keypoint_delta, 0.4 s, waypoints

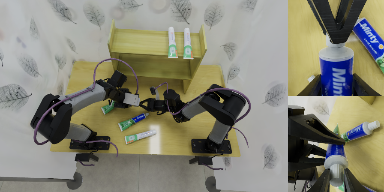R -6 812 374, -93 31 22, 37 85 38, 16. L -66 828 387, 46 89 10, -18 20 -96, 34. Camera 924, 1 89 46, 100 -1 0

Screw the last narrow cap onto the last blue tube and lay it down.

R503497502506503519494497475 L500499502507494521500501481
